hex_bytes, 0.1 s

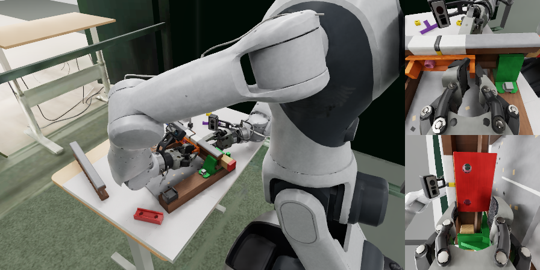R 8 617 758, -90 3 -43, 1 100 4, 53. L -27 608 705, 72 26 64, 66 0 -75, 8. Camera 698, 0 60 80, 100 0 0

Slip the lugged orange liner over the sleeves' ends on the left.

800800800800800800E5880C7FF826800800800FFF
